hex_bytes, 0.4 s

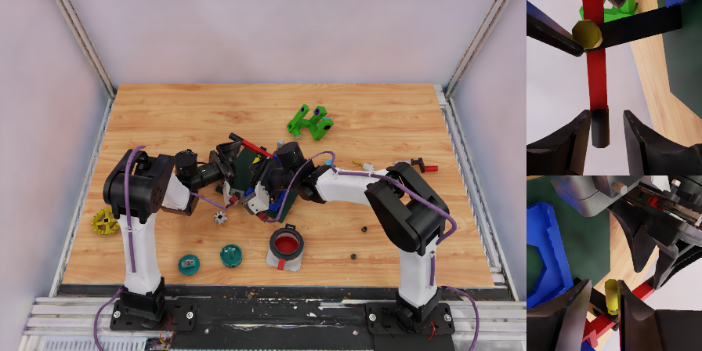R -39 875 542, -76 58 29, -52 -81 28, 27. L -88 869 616, 84 15 53, -23 97 9, 32. Camera 954, -2 86 52, 100 2 0

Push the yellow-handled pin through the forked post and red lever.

8A265656579A9FDD1CAE690C69170970C7F96DB9F9
